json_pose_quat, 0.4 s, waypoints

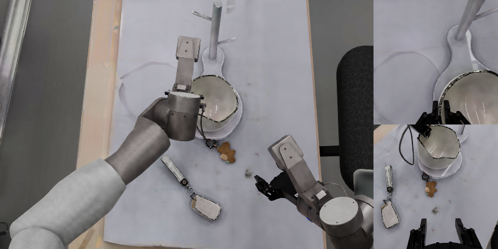R 391 -153 137, 54 37 -76, 58 -82 1, 49. L 591 33 76, 52 -5 -85, -11 -99 -1, 9. Camera 114 18 1183, 34 1 -94, 2 -100 0
{"right": {"position": [0.391, -0.153, 0.137], "rotation": [0.100, -0.893, -0.285, -0.334], "gripper": 0.049}, "left": {"position": [0.591, 0.033, 0.076], "rotation": [0.011, 0.960, -0.054, 0.273], "gripper": 0.009}}

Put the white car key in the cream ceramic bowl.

{"right": {"position": [0.393, -0.153, 0.138], "rotation": [0.100, -0.892, -0.285, -0.336], "gripper": 0.050}, "left": {"position": [0.591, 0.032, 0.077], "rotation": [0.011, 0.960, -0.051, 0.273], "gripper": 0.040}}
